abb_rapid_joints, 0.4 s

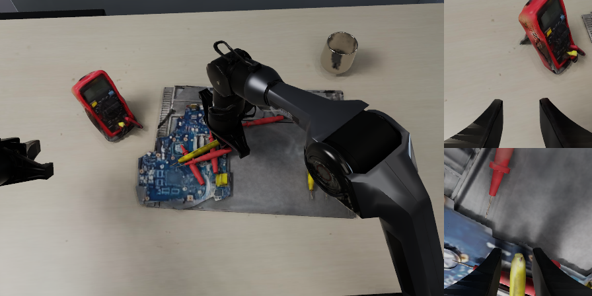R joints 41 133 -101 5 65 95, 365 -21 20, -3 2 -100, -89 -45 2, 25. L joints 19 61 -34 -51 38 67, 286 311 166, 72 -14 -68, -19 -98 0, 29. Camera -18 -3 715, 46 -2 -89, -4 -100 0
T_ROB_R: MoveAbsJ [41.4,133.2,-101.3,5.4,64.5,95.5], vmax, fine, tool0;
T_ROB_R: g_MoveTo 25.1;
T_ROB_L: MoveAbsJ [18.9,60.7,-34.0,-50.6,38.0,66.6], vmax, fine, tool0;
T_ROB_L: g_MoveTo 29.1;

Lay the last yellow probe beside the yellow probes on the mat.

T_ROB_R: MoveAbsJ [41.2,133.3,-101.2,5.7,64.1,95.2], vmax, fine, tool0;
T_ROB_R: g_MoveTo 1.9;
T_ROB_L: g_MoveTo 29.4;
